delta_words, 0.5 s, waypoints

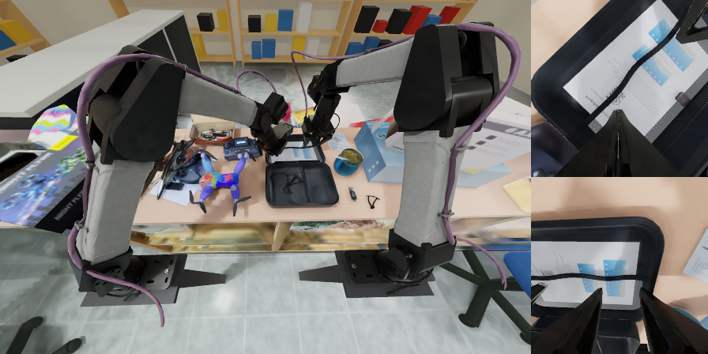R 190 415 447, -5 100 -2, 100 5 6, 49. L 51 439 422, 35 89 28, 74 -8 -66, 0. Camera 458, 1 82 57, 100 -1 0

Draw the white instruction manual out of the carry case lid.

R tipaway 1 open 1 L left 29 down 17 near 11 tipnear 3 tipleft 4
